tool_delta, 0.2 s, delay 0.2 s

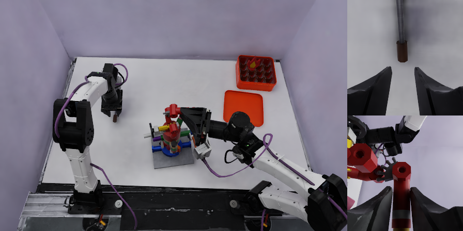R 34 673 403, -98 0 20, 0 -100 1, 24. L -265 907 550, -7 98 19, 100 7 4, 32. Camera 965, 0 86 51, 100 0 0

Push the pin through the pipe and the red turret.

R508486503502502500476 L500500500500500500499
